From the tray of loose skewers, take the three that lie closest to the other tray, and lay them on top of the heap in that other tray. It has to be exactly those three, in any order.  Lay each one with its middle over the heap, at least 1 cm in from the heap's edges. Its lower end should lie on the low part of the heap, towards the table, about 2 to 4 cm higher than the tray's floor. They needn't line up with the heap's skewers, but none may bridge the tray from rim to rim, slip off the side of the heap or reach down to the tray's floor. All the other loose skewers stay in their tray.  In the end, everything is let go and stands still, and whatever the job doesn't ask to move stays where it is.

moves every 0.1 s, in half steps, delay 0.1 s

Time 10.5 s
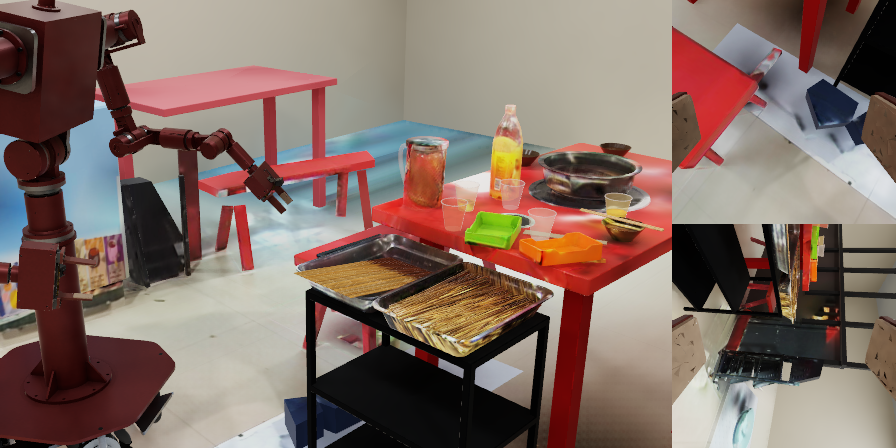C520 R375668640596518520517402504074e247613629 L467692834566574491482504402074e349641858 E500540

B514487517
B514487517
B514486517
B514486517
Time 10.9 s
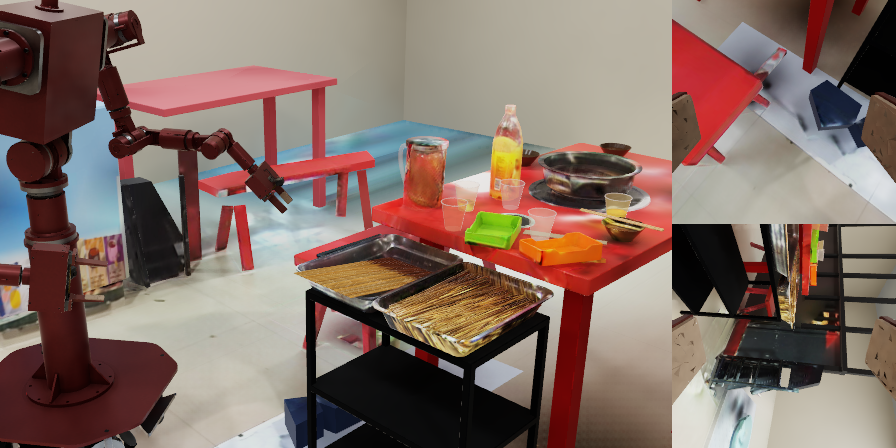C520 R382668638596518523517402504074e254613623 L468692836567574493485504401074e349641856 E500540

B514486517
B515487517
B515487517
B515487518
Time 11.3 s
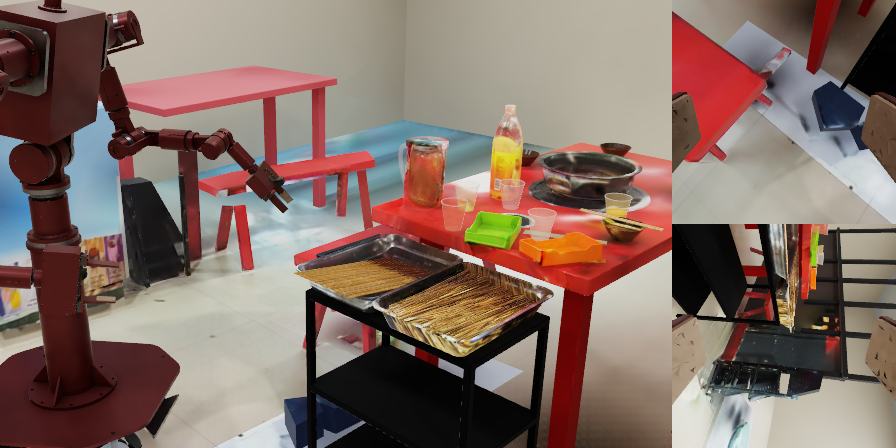C520 R389668637595518526517402505074e261613617 L468692837567574496489504401074e348641853 E500540

B514487517
B514486517
B514486517
B514486517
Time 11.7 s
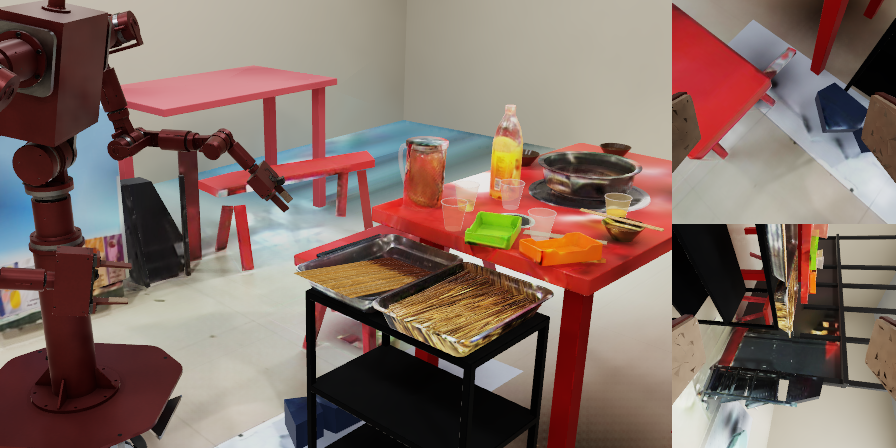C520 R395668636594518529517402505074e269613612 L468692838567574498492504400074e348641851 E500540

B515486517
B514487517
B514487518
B514487517
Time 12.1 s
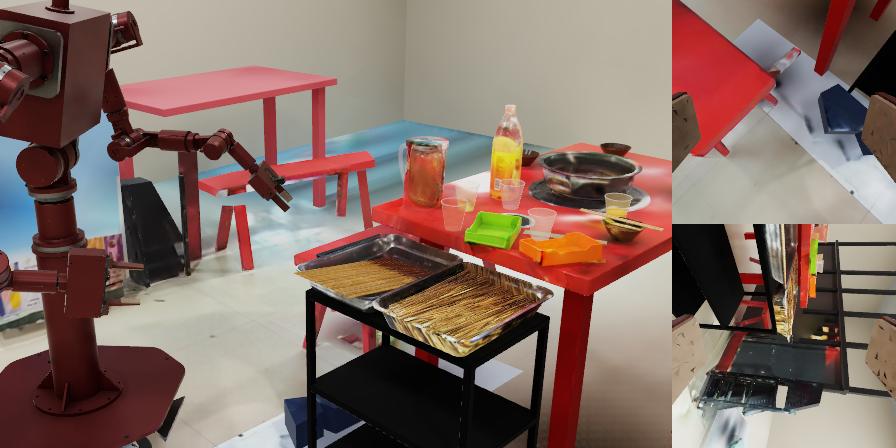C520 R402668635593518532517402506074e277613607 L468692840567574500495504400074e348641848 E500540

B514487517
B515486517
B515486517
B515486517
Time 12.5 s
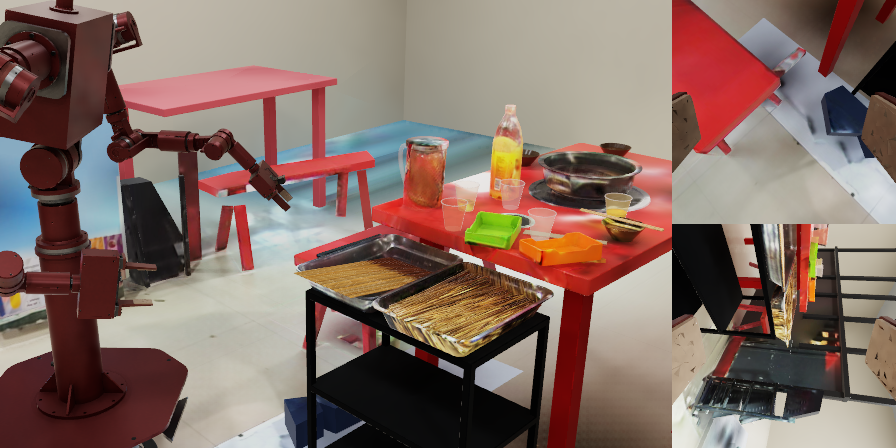C520 R409668634592518535516402506074e284613602 L469692841567574502499504400074e348641845 E500540

B514486517
B514487517
B514487517
B514487517
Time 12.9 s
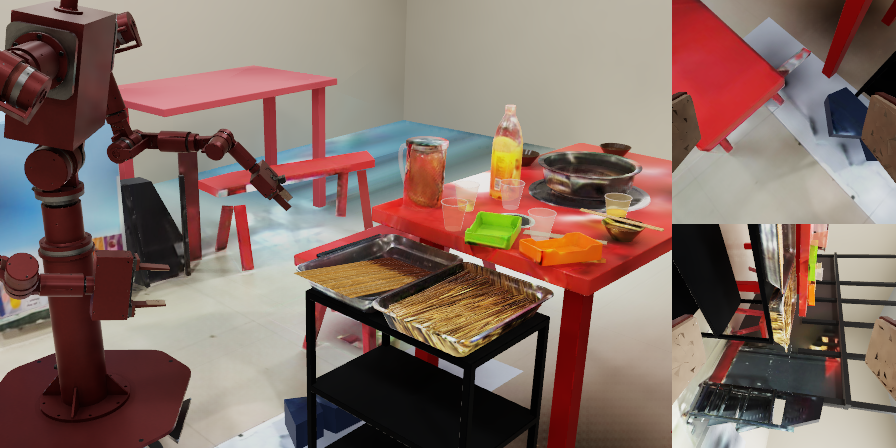C520 R416668634591518538516402507074e293613597 L469692842567574504502504400074e348641843 E500540

B514487517
B514486517
B514486517
B514486517
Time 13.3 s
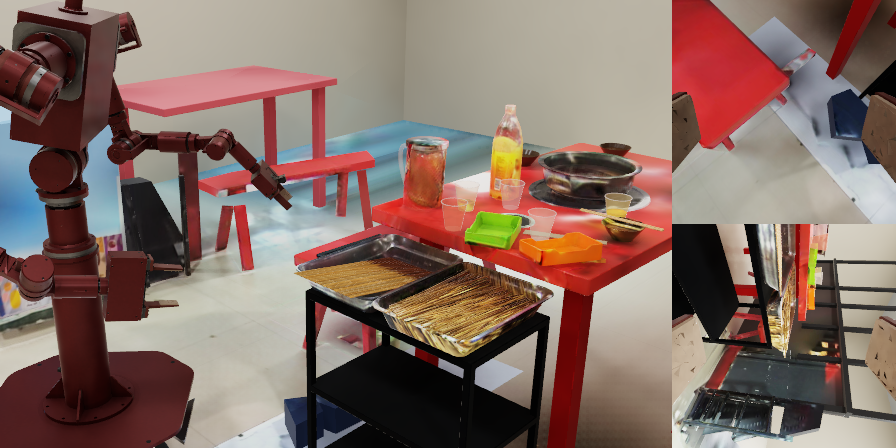C520 R423668634589518541516402508074e301613593 L469692844567574507505504400074e348641840 E500540

B514486517
B514487517
B514487517
B514487517
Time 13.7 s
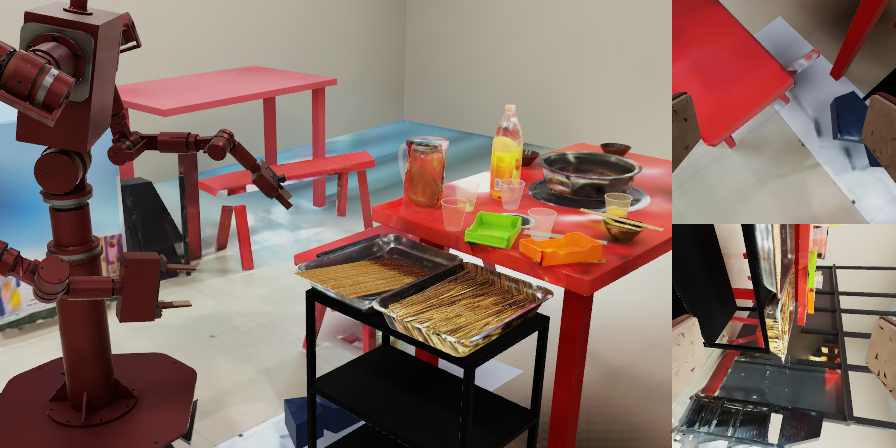C520 R430668634588518544516402508074e309613589 L469692845566574509508504400074e349641838 E500540

B514486517
B514486517
B514486518
B514486518
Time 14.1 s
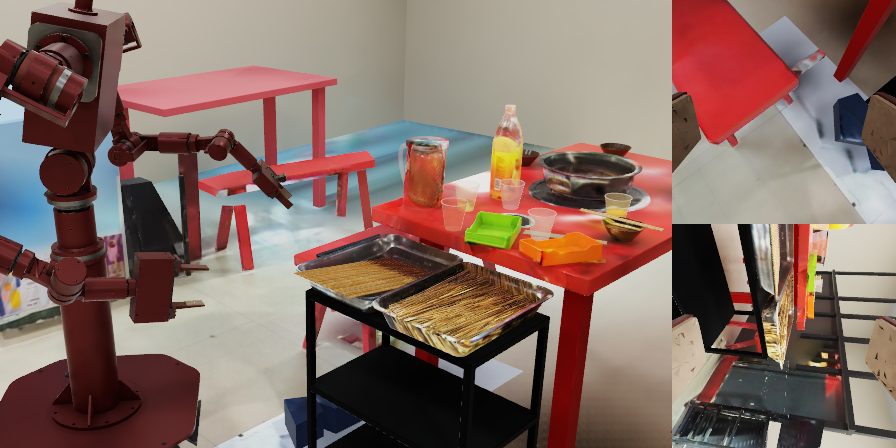C520 R437668634587518547515402509074e318613586 L469692847566574511512504401074e349641835 E500540

B514487517
B514487517
B514487517
B514486517
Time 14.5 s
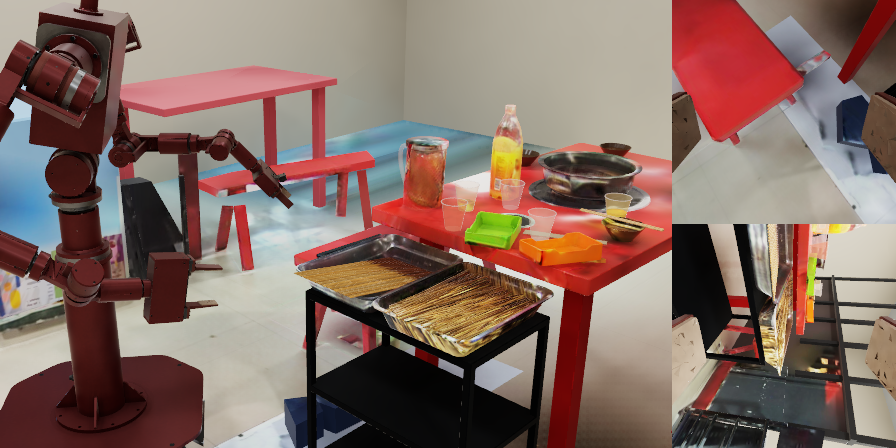C520 R444668634585518550515402509074e326613582 L469692848566574513515504401074e349641833 E500540

B514486517
B514486517
B514486517
B514486517
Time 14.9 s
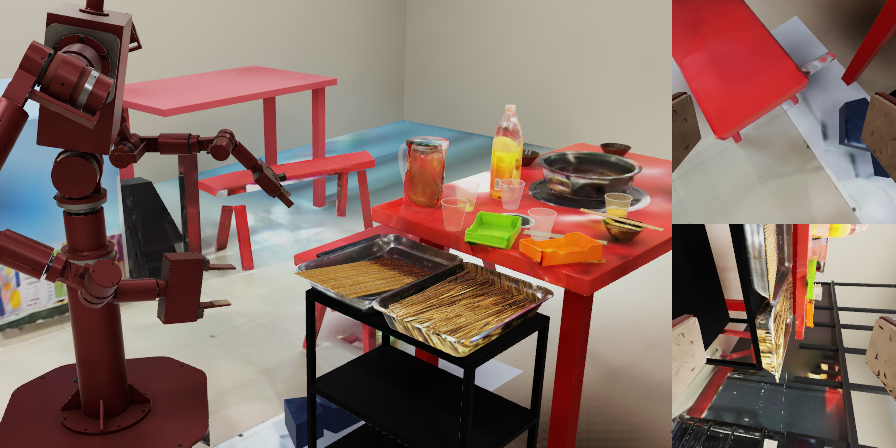C520 R451668635583518552515402510074e335613579 L469692850565574515518504402074e350641830 E500540

B514486517
B514486517
B514487517
B514487517
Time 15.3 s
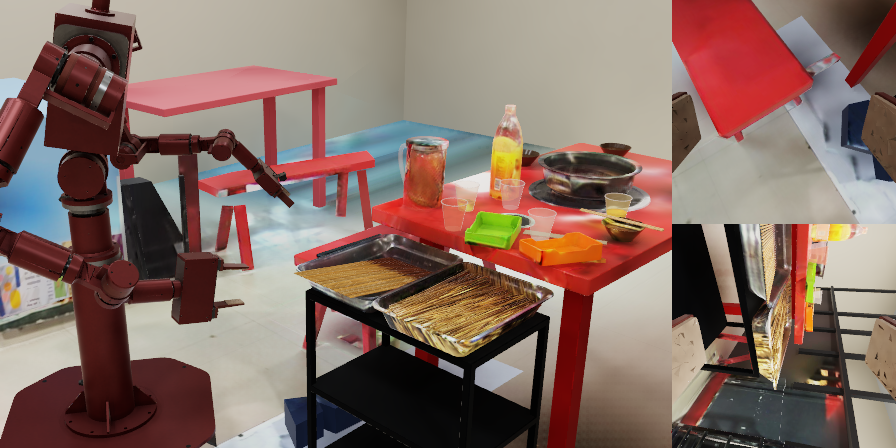C520 R458668636582518555514402510074e344613576 L468692851565574517521504402074e350641828 E500540

B514487517
B514486517
B514486517
B514486517
